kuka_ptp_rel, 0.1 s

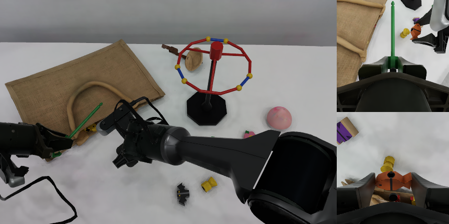R joints 52 131 -89 -27 37 35, 308 94 74, 40 14 -90, -65 74 -18, 56. L joints 21 98 -37 -62 49 -75, 282 261 133, 30 -62 -73, -61 -71 35, 18. Camera 4 1 698, 54 4 -84, 3 -100 -2

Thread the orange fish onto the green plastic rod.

R: PTP_REL {A1 -0.58, A2 -0.17, A3 -0.03, A4 -3.50, A5 -1.39, A6 -0.72}
R: GRIP(15.9)
L: GRIP(0.6)
